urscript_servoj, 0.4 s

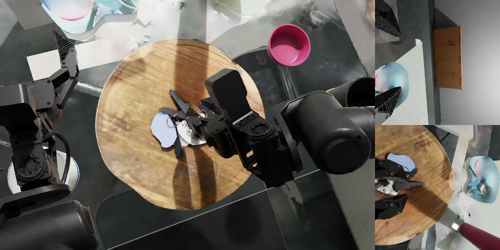R joints -21 -37 76 -115 -78 20 -68, 284 -32 99, 49 11 -86, 23 -97 0, 24. L joints 20 8 1 -108 5 7 -5, 485 232 219, 96 -11 -24, -12 -99 -1, 95. Camera 203 141 867, 7 -18 -98, -32 -94 15
servoj([-0.3678, -0.6382, 1.3272, -2.0026, -1.3642, 0.3474, -1.1831]) # right
rq_move(191) # right
servoj([0.3558, 0.1331, 0.0189, -1.8889, 0.0869, 0.1233, -0.0911]) # left
rq_move(0) # left

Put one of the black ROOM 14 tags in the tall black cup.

servoj([-0.3494, -0.6032, 1.3514, -1.9559, -1.2761, 0.2986, -1.1579]) # right
rq_move(195) # right
